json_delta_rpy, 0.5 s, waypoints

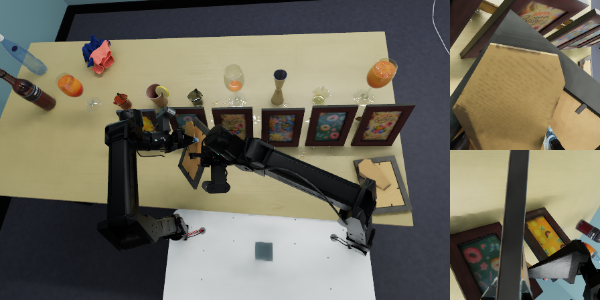R 218 188 208, 15 69 -71, -16 73 67, 13. L 274 239 199, 25 -70 -66, -10 -70 71, 52. Camera -14 11 943, 33 14 -93, 5 -99 -13

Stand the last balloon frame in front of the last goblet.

{"right": {"position": {"x": -1.0, "y": -0.6, "z": -0.6}, "rotation": {"roll": -0.3, "pitch": -0.3, "yaw": -0.2}, "grip": 0.00}, "left": {"position": {"x": -4.3, "y": 5.2, "z": 4.0}, "rotation": {"roll": -1.7, "pitch": -5.2, "yaw": 5.4}, "grip": 0.12}}
